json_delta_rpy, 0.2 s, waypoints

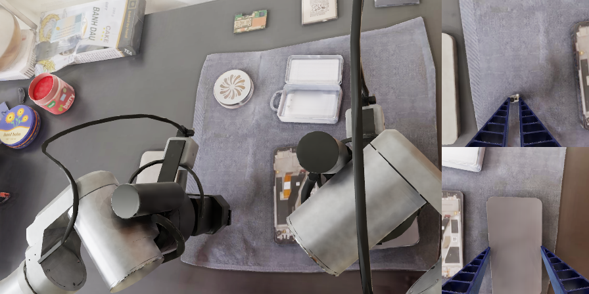R 320 -176 35, 35 3 -94, 7 -100 0, 77. L 306 86 14, 35 -4 -94, -9 -100 0, 15. Camera 134 -217 709, 35 37 -86, 7 -93 -37

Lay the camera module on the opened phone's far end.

{"right": {"position": {"x": -2.9, "y": 1.9, "z": -7.9}, "rotation": {"roll": 0.0, "pitch": 0.1, "yaw": 0.2}, "grip": 0.64}, "left": {"position": {"x": -0.2, "y": -0.2, "z": -0.1}, "grip": 0.03}}
